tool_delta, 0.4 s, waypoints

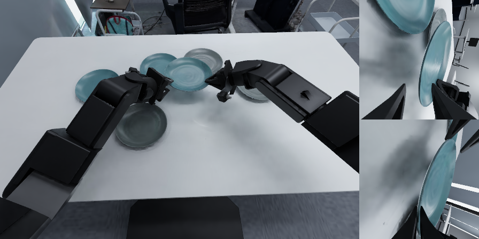R 106 444 425, -75 55 36, -49 -83 25, 4. L -40 432 394, 58 56 59, 40 -83 40, 36. Base. Camera 518, 0 86 50, 100 0 0

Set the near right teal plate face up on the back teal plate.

R500500500500500500496 L500501511501501500494 B500500500
